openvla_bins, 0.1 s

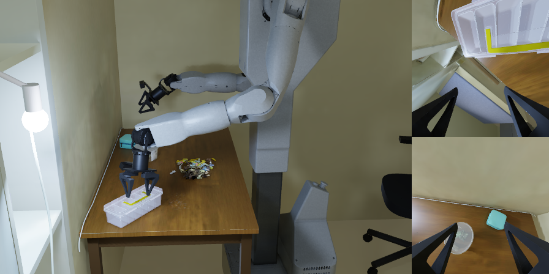R -330 -152 2251, -79 59 19, -14 -47 87, 89. L -245 205 1607, -8 99 7, 70 1 71, 89. Base. Camera 885, 0 -94 -34

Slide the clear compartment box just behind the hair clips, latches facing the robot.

128 128 128 128 128 128 252 128 128 128 128 128 128 252 128 128 128
